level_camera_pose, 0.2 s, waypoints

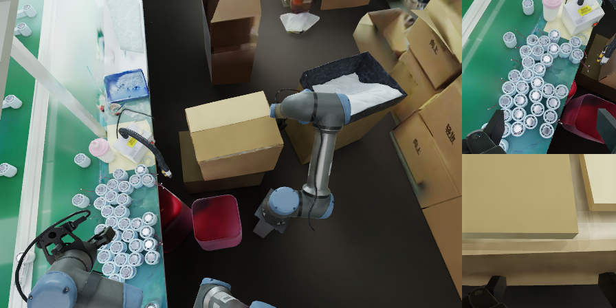R 246 1498 821, -57 81 -14, -24 0 97, 88. L -395 810 73, -27 87 41, 83 0 56, 87. Camera 1359, 0 92 38, 100 0 0
R561875455443581486476500597088 L401702268473587541583500556087

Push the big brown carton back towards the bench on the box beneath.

R559874455443581486476500597088
